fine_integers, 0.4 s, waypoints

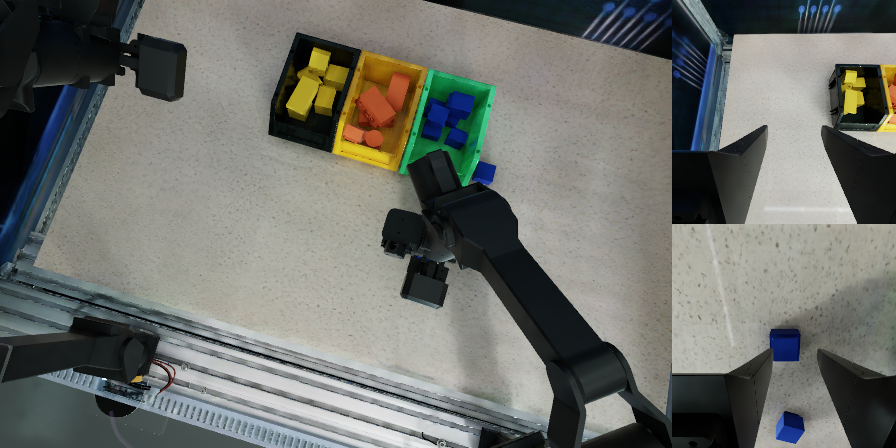R 285 -122 47, 1 0 -100, 100 -6 1, 40. L 394 323 262, 56 -1 -83, -2 -100 0, 49. Camera 150 0 750, 19 5 -98, 26 -97 0
28500,-12187,4661,22840,21412,137,4037,39403,32346,26161,30013,-268,9239,4949

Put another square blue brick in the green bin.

27676,-12198,4261,22900,21449,34,4498,39397,32342,26162,30032,-183,9296,5038
